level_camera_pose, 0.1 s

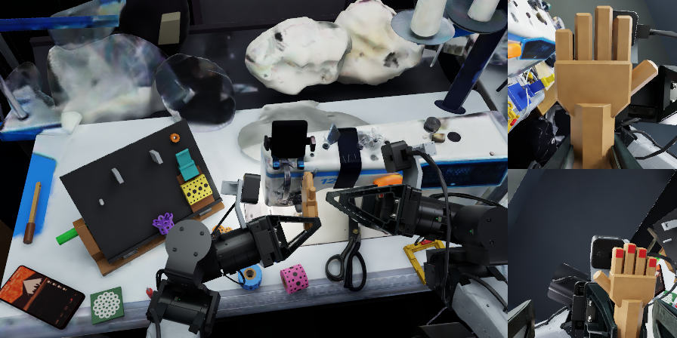R 125 500 306, -98 -16 15, -5 84 54, 78. L 82 544 288, 94 -7 33, 9 -88 -46, 21. Camera 820, 0 81 58, 100 0 0
R531625326402484515495584554078 L520636322594493533509412454021

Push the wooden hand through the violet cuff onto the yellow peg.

L521631320595488529506415447008
